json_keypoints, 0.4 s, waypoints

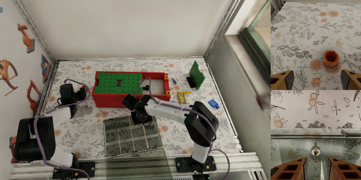R 230 -39 47, 13 0 -99, 13 -99 2, 25. L 423 337 89, 83 13 -54, 14 -99 -3, 61. Camera -102 16 879, 54 -3 -84, -5 -100 1
{"right": {"points": [214.4, -38.4, 165.5, 226.7, -16.6, 46.1, 232.6, -60.8, 46.9]}, "left": {"points": [323.0, 321.2, 152.9, 428.7, 296.9, 87.6, 417.5, 376.9, 89.6]}}

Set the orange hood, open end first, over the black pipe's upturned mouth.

{"right": {"points": [214.3, -38.4, 165.5, 226.7, -16.3, 46.1, 232.6, -61.1, 47.0]}, "left": {"points": [369.4, 325.1, 173.1, 447.7, 286.6, 81.6, 449.3, 366.4, 84.2]}}
